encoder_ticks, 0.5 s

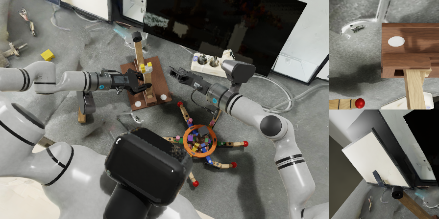R joints 44 103 -118 -76 100 37 -14, 393 127 242, 23 90 -38, 60 -43 -67, 42. L joints -11 -70 150 75 -22 29 -216, 375 230 102, 64 -59 -50, 68 73 0, 20. Camera 2 -65 1013, 32 19 -93, 51 -86 0
2546,3218,706,1178,3180,2470,1890,42,1919,1252,3751,2900,1801,2375,-412,20

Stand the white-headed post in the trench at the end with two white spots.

2546,3218,706,1178,3180,2470,1890,43,1942,1245,3741,2932,1801,2351,-389,0
